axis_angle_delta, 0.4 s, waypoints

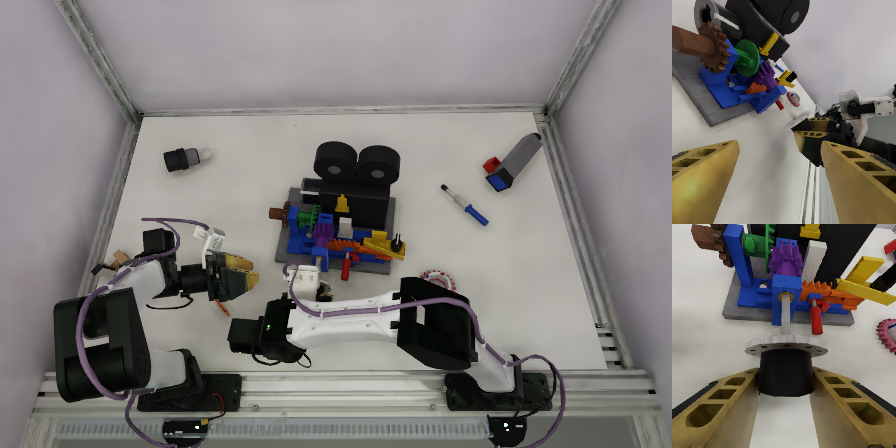R 170 60 85, 72 -17 -68, -13 -99 10, 42. L 216 185 116, 23 -94 -23, -64 -33 70, 80. Camera -159 -4 966, 49 2 -87, 0 -100 -2

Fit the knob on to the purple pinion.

right position: 0.1 1.4 0.0; rotation: 1.00 -0.08 0.00 7.5; gripper: 0.0
left position: 0.0 0.0 0.0; rotation: -0.49 0.83 0.26 0.1; gripper: 8.0
